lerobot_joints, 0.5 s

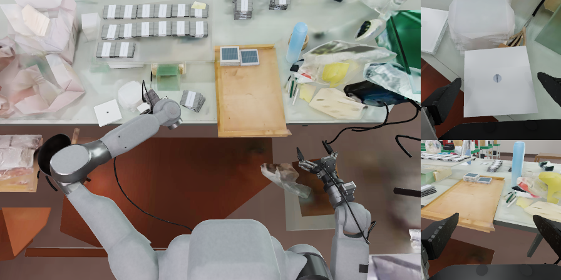R joints -100 61 72 133 39 -31 -25, 425 -331 166, 93 25 -29, 26 -96 2, 100. L joints -34 -50 82 -89 -148 -8 -73, 634 307 49, 44 37 -82, 65 -76 0, 100. Camera 64 29 1182, 35 1 -94, 1 -100 -1
{"right_j1.pos": -99.8, "right_j2.pos": 61.5, "right_j3.pos": 71.8, "right_j4.pos": 132.8, "right_j5.pos": 39.5, "right_j6.pos": -31.5, "right_j7.pos": -24.8, "right_grip.pos": 100, "left_j1.pos": -34.3, "left_j2.pos": -49.5, "left_j3.pos": 81.7, "left_j4.pos": -88.7, "left_j5.pos": -148.2, "left_j6.pos": -8.2, "left_j7.pos": -72.5, "left_grip.pos": 99}

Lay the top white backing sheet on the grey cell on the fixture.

{"right_j1.pos": -99.8, "right_j2.pos": 61.5, "right_j3.pos": 71.8, "right_j4.pos": 132.8, "right_j5.pos": 39.5, "right_j6.pos": -31.5, "right_j7.pos": -24.8, "right_grip.pos": 100, "left_j1.pos": -39.0, "left_j2.pos": -49.5, "left_j3.pos": 82.1, "left_j4.pos": -98.3, "left_j5.pos": -144.5, "left_j6.pos": -15.4, "left_j7.pos": -80.6, "left_grip.pos": 100}
